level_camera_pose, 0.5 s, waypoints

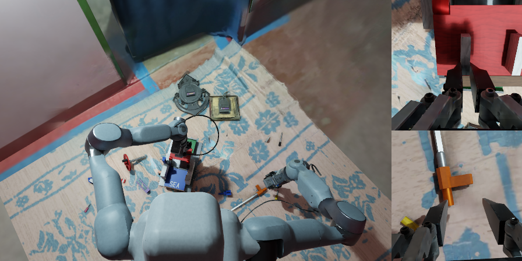R 398 1468 214, -25 97 -7, -41 -3 91, 41. L -62 1378 393, 10 99 -3, -97 10 22, 9. Camera 1555, 0 94 35, 100 0 0
R599867303475597493459497591041 L485844348510599497403510522009

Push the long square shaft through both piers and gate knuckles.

R604871301482598487450502586042 L484844348510599497403510522000
